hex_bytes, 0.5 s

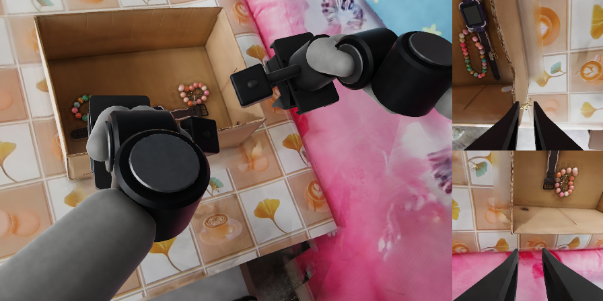R 233 457 300, -3 99 15, -43 -15 89, 25. L 11 483 179, -6 99 14, 19 14 -97, 15. Camera 629, 30 88 38, 95 -32 0

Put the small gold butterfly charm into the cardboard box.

AFA469A4A96F841873B5A88E419A4A81E80D82EDAD
